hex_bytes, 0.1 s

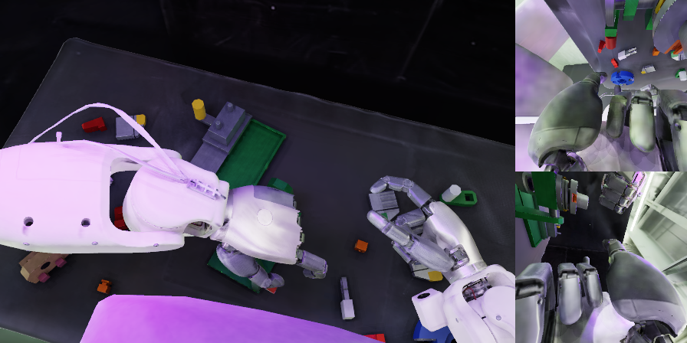R 170 596 202, -94 -6 33, -26 -49 -83, 46, tips -49 -66 202, -45 -119 202, -21 -75 99, -2 -79 92, 15 -87 82. L 48 607 106, 28 93 -22, 94 -22 27, 27, tips -46 79 197, -45 116 198, -20 75 102, 0 77 96, 19 83 84. Camera 796, 0 92 40, 100 0 0

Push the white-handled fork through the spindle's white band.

8008008008008008007E38008008008008008008008008008008008008008008007DB80E84D82285183CB6C800800800800800800800800800800800800800800800
